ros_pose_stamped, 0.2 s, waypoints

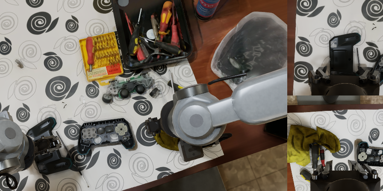R 323 -59 78, 15 15 -98, 3 99 16, 42. L 351 250 46, 0 0 -100, 9 -100 0, 83. Camera 231 11 999, 19 -6 -98, -33 -95 0
right_pose: {position: {x: 0.3235, y: -0.0592, z: 0.0780}, orientation: {x: 0.023, y: 0.994, z: 0.077, w: 0.073}}
right_gripper: {position: 0.0421}
left_pose: {position: {x: 0.3511, y: 0.2497, z: 0.0456}, orientation: {x: 0.999, y: 0.044, z: -0.002, w: 0.002}}
left_gripper: {position: 0.0832}

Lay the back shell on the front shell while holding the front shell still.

right_pose: {position: {x: 0.3073, y: -0.0146, z: 0.0656}, orientation: {x: -0.047, y: 0.994, z: 0.035, w: 0.094}}
right_gripper: {position: 0.0429}
left_pose: {position: {x: 0.3511, y: 0.2495, z: 0.0456}, orientation: {x: 0.999, y: 0.044, z: -0.002, w: 0.002}}
left_gripper: {position: 0.0833}
